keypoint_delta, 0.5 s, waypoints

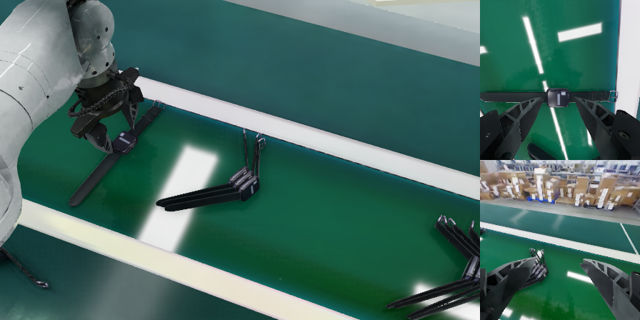R 422 631 235, 8 56 82, 100 1 -10, 79. L -202 761 527, 9 99 -5, 53 -1 85, 52. Camera 784, 0 85 53, 100 0 0

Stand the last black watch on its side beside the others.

L499507499502500504497499497
